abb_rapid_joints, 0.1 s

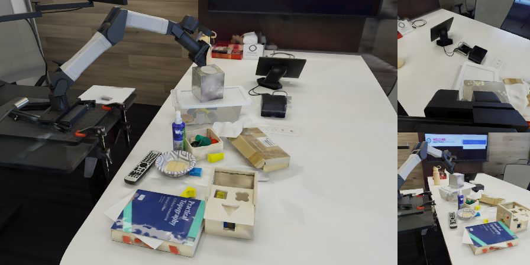R joints 42 145 128 -25 8 7, 489 411 241, 64 38 -67, 51 -86 0, 4. Camera 704 -1005 726, -14 85 -50, 99 16 0
MoveAbsJ [41.6,145.2,128.2,-25.3,7.9,7.3], vmax, fine, tool0;
g_MoveTo 3.7;

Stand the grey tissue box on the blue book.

MoveAbsJ [39.8,134.3,121.4,-24.0,7.6,7.0], vmax, fine, tool0;
g_MoveTo 0.0;
